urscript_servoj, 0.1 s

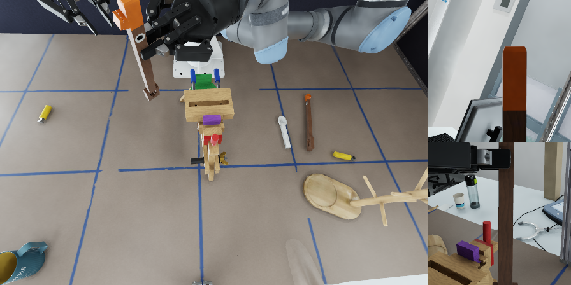R joints 30 -90 142 -49 77 36, 408 -200 451, 66 58 -48, 62 -78 -9, 36. L joints -36 -138 -95 -159 -81 -47, 557 -76 511, 61 -79 -8, -71 -59 38, 15. Camera 807 5 703, -41 7 -91, 6 100 5
servoj([0.5214, -1.5710, 2.4779, -0.8483, 1.3471, 0.6289]) # right
rq_move(151) # right
servoj([-0.6263, -2.4025, -1.6625, -2.7779, -1.4064, -0.8182]) # left
rq_move(212) # left

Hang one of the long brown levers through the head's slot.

rq_move(150) # right
servoj([-0.6423, -2.3987, -1.6596, -2.7873, -1.4200, -0.8174]) # left
rq_move(254) # left
